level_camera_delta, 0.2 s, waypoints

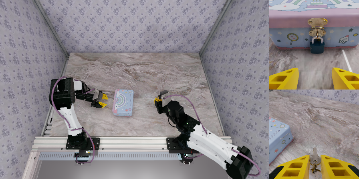R 142 787 393, -42 38 83, 90 2 44, 13. L -201 913 436, 90 43 -6, -7 1 -100, 43. Camera 945, 0 86 50, 100 0 0

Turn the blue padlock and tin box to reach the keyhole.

R507508501499503497487 L500500499499500500501
